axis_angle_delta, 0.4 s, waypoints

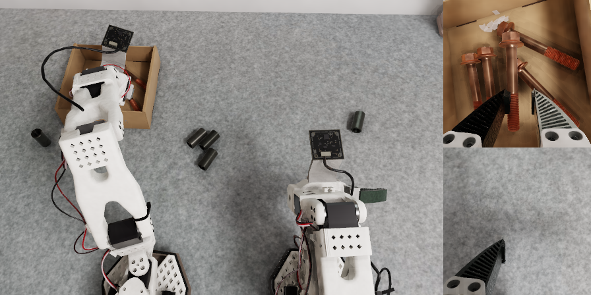R 119 -118 45, 48 3 -88, 2 -100 -2, 111. L 305 197 31, 47 14 -87, -17 -95 -25, 19. Camera -64 5 566, 44 2 -90, 1 -100 -2

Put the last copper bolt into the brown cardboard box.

left position: -0.3 0.3 -0.3; rotation: -0.17 0.74 0.65 0.5; gripper: 2.1
